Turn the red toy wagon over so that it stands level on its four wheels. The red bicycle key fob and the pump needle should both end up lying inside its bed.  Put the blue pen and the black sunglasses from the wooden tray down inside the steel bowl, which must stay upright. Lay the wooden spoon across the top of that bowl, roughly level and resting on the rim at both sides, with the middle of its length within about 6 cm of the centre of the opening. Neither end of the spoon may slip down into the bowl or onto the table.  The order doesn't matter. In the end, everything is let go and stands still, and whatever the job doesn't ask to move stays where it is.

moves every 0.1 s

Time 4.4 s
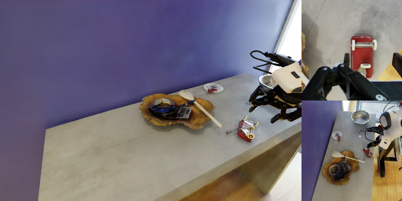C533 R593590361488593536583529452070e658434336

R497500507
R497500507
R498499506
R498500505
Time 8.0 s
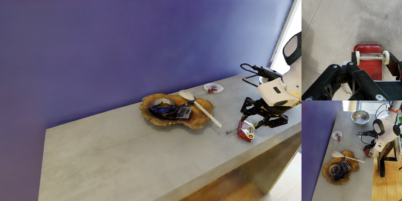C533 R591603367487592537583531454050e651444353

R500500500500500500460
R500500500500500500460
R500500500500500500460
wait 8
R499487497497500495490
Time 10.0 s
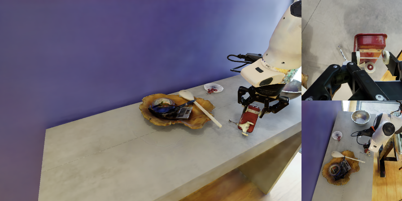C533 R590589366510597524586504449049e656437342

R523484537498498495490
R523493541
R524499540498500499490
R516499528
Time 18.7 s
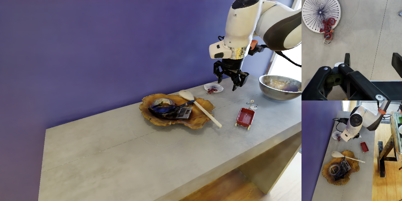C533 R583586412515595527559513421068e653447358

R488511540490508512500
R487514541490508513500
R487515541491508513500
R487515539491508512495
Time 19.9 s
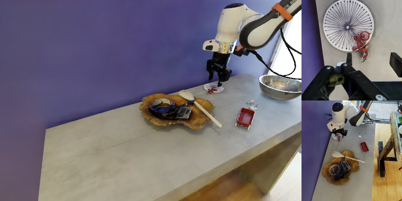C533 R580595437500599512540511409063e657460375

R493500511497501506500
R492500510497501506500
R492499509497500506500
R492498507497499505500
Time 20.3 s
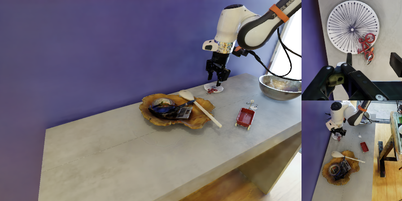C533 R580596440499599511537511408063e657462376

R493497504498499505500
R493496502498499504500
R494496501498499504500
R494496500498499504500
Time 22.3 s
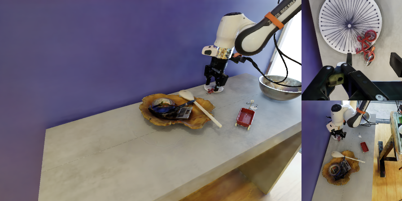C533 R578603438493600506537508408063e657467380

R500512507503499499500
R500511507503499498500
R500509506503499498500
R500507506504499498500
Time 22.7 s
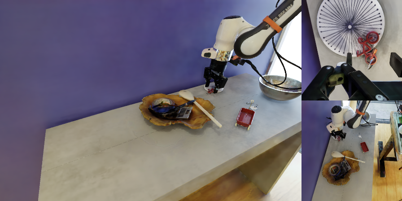C533 R577606438493600506538508408063e656469381

R500506506504499498500
R501505506503499498500
R501504505503500498500
R501503505503500498500
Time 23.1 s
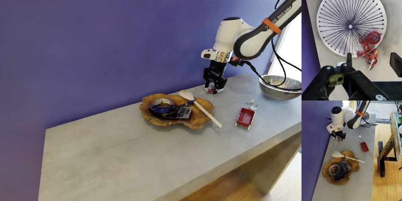C533 R577607439493600506538509408063e656470381

R502502505503500498500
R502502505503500498500
R502502505503500498500
R501502504503500498500
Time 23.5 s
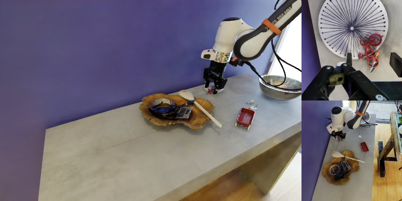C533 R578608439494600508539510408063e655470381

R500501502
hold
hold
R501500501500501500460
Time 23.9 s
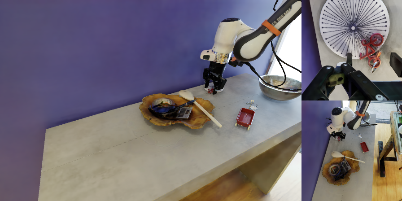C533 R577608440495599509539511408063e654470381

R501500501500500500460
R501500500500500500460
R500500500500500500460
R500500499500500500460
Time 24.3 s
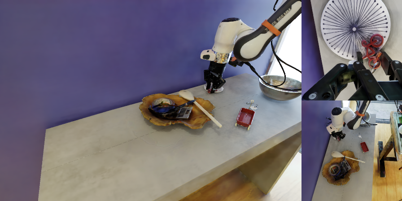C533 R577608440495599510538511408034e654470381

R500500499499500500467
R500500499499500500467
R500500499499500500467
hold
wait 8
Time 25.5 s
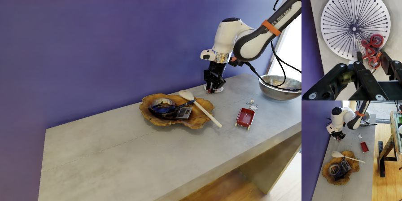C533 R577608440495599509538511408034e655470381

hold
hold
R501485499
R501471499
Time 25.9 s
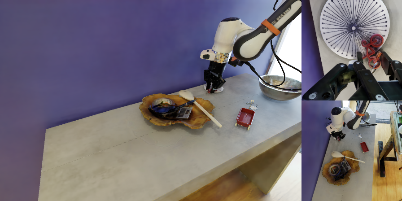C533 R577607440494600508538510408034e655470381

R502457498
R505448496501498499490
R510449483501496498490
R514455469501494498490
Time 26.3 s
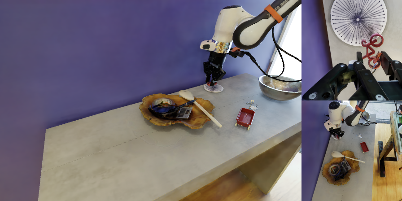C533 R575597440493599507539510408034e657465379

R518467457501492497490
R521476450500490497490
R523483447500490497490
R523487447500490497490
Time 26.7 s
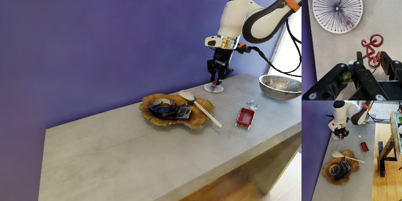C533 R577590426495600505548506412034e660456372

R522490449501490498490
R521491450501490499490
R520491450501490499490
R520491451502490499490
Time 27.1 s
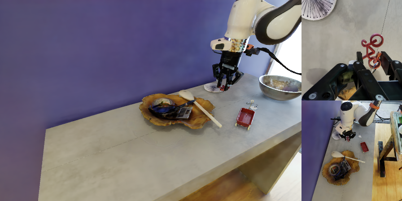C533 R580589411497600502557503418034e661450366

R520491452502489499490
R520492452502489500490
R520492453502490500490
R520492454502490500490
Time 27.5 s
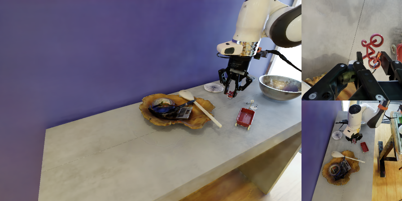C533 R583589396498600500566501425034e662445361

R520493454502490500490
R519494455502490500490
R519497457502491500490
R518498462502492500490
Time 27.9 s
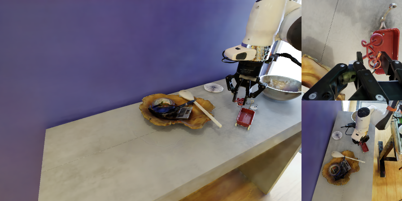C533 R586590381500600498573499432034e662442355

R516499471503493500490
R513504482503495501490
R510508490503497501490
R507511495503498501490
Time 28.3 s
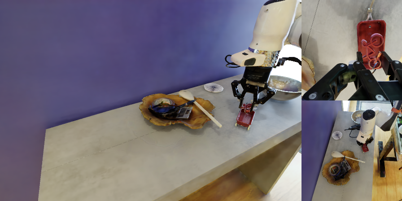C533 R588592374501600497577497436034e661440353

R505511498504498501490
R503511497503499502490
R501511497503500502490
R501511498502501502490
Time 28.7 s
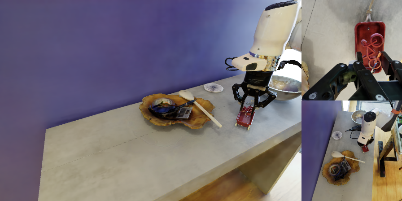C533 R589594373502600498578498437034e660441354

R500511499502501502490
R499508500502501503490
R498506501502501503490
R498505501502501503490
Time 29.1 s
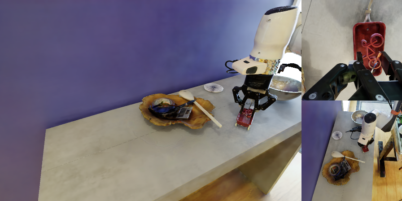C533 R590597373502600498578498438034e659443355

R498503501502501502490
R498502501502501502490
R497501502503501502490
R497501502503501502490
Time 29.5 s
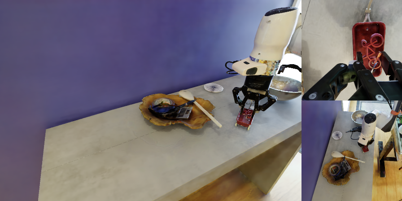C533 R590597373502600498578497438034e659443356

R497501502503501502490
R497500502502501502490
R498500502
hold
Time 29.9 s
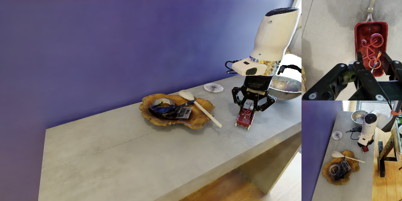C533 R589598373500600499578499437034e658443356

hold
hold
hold
hold
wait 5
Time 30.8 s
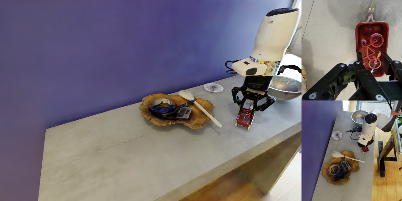C533 R589598373500600500578500437034e658443356

R501499499500500500514
R501498500500500500513
R501498500500500500513
R501497500500500500507
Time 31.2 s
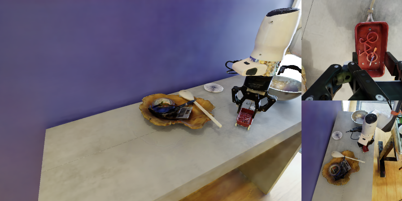C533 R589598373500600500578500437047e659443355

R501483500
R501469500
R507461508501506500500
R516459517502511498500
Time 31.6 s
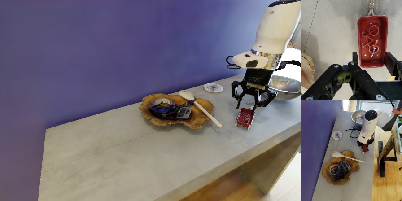C533 R587592373497600498576501435047e661441353

R526468525502517497493
R530477528501520497493
R531486529500522497492
R529492528499524497500
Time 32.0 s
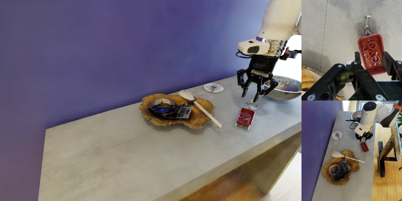C533 R594584383497600501559502419038e665435344

R527495528499525497494
R525497528499526498500
R525499529498527498493
R524500530498527498500
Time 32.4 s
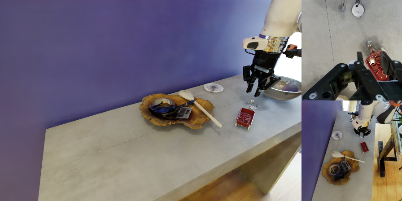C533 R602584392498600502536502407031e667435344

R523502533498527499494
R522505534498526499500
R519512531498521499495
R515517526497515499500
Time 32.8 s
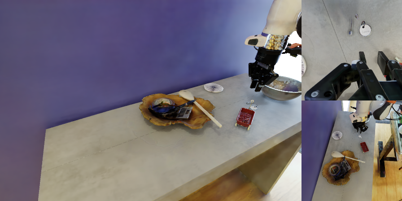C533 R610585402499600503512503401026e668436347

R510520521497510499500
R503516514497506500500
R500516511498503500500
R498515510
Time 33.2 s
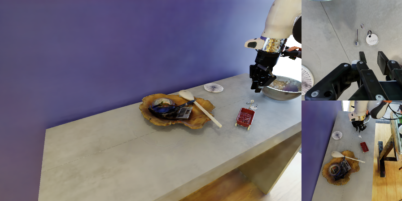C533 R614589406500600501506501400025e669438352

R498514509
R498513509
R498513508
R499512508
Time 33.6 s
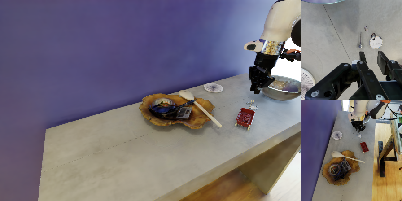C533 R614592407500600501505501400025e669440355

R499512508
R499512508
R497510507
R496508505
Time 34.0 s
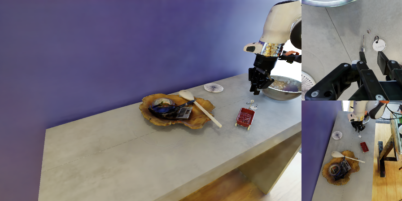C533 R615594409500600501505501400025e670441357

R496506504
R496504503
R496504503
R497504503
R497504503
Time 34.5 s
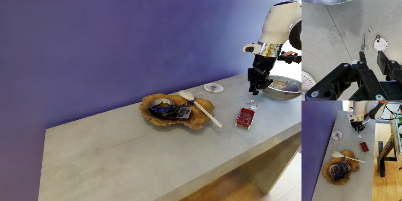C533 R615594409500600501505501400025e669442358

R498503502
R499502501
hold
hold
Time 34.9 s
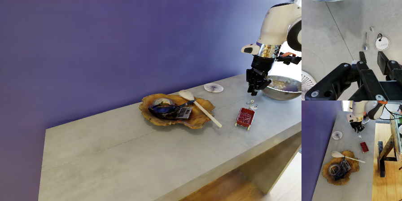C533 R614595410499600500505501400025e669443360

R502499499
R502499499
R502499499
R502499499
R502499499
R502499499
R502498500
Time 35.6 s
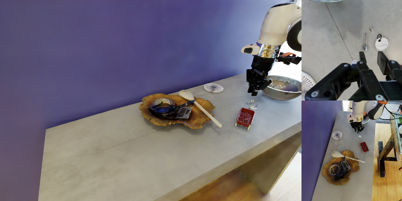C533 R614595410500600500505500400025e669443360

R501498500
hold
hold
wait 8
R500511498
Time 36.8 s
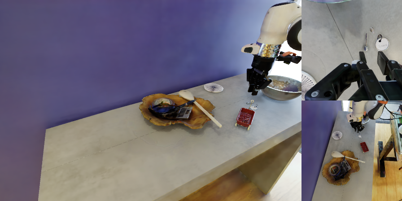C533 R614595410500600501505501400025e669442359

R500519498
R500524499
R497527499
R495527501
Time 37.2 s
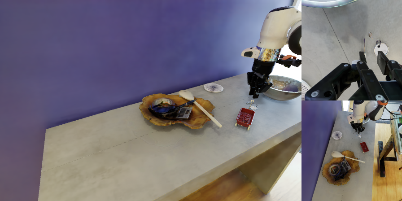C533 R616598409503600501506501400025e668444361

R493525503499500503500
R492522505499500503500
R492520505500500503500
R492519505500500503500
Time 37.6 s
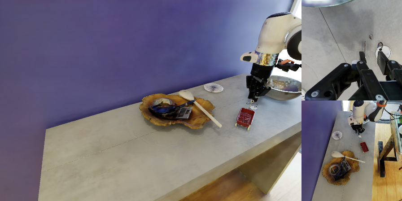C533 R616603409503600500506500400025e667447364

R492517504500500503500
R492515504500500503500
R493514504500500503500
R493512504500500503500
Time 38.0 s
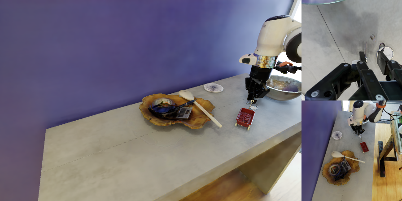C533 R616605409503600500506500400025e666448366

R494511504500500503500
R494510504500500503500
R494509504501500503500
R493509504501500503500
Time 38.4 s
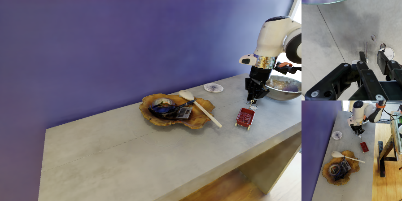C533 R616606409502600500506500400025e666449366

R493509503500500503500
R495508502
R497506502
R498504502
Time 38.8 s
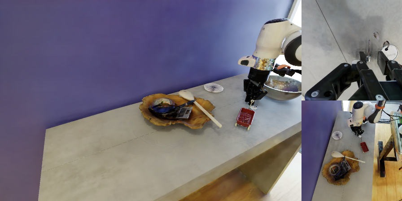C533 R614608409500600500506500400025e665450368

hold
R500499501500500500475
R501498500500500500475
R501498499500500500479
